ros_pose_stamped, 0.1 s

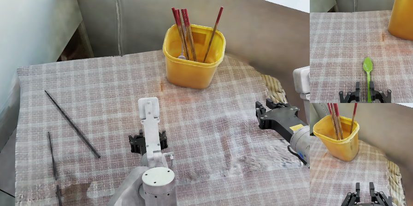R 437 -239 159, 81 15 -57, 15 -99 -4, 19. L 455 28 35, 74 2 -67, 1 -100 -1, 20. Camera 140 52 853, 44 -6 -90, -14 -99 0
right_pose: {position: {x: 0.4372, y: -0.2393, z: 0.1593}, orientation: {x: -0.885, y: -0.060, z: -0.460, w: 0.052}}
right_gripper: {position: 0.0190}
left_pose: {position: {x: 0.4552, y: 0.0282, z: 0.0347}, orientation: {x: -0.915, y: -0.004, z: -0.404, w: 0.007}}
left_gripper: {position: 0.0195}

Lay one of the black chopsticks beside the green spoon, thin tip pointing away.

right_pose: {position: {x: 0.4371, y: -0.2395, z: 0.1591}, orientation: {x: -0.885, y: -0.060, z: -0.459, w: 0.052}}
right_gripper: {position: 0.0198}
left_pose: {position: {x: 0.4670, y: 0.0641, z: 0.0590}, orientation: {x: -0.911, y: -0.060, z: -0.407, w: 0.026}}
left_gripper: {position: 0.0212}
